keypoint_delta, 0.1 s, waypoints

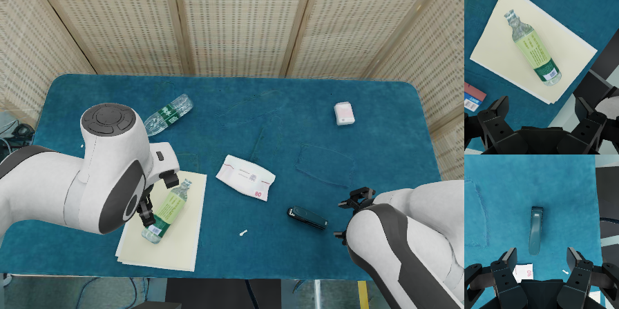R 275 692 95, -23 97 7, -29 0 -96, 64. L -210 652 130, -13 98 -16, 43 -8 -90, 85. Camera 878, 0 93 36, 100 0 0

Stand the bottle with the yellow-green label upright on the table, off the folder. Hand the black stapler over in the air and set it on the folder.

R518558504485493510475493513 L521534529510496493470494468
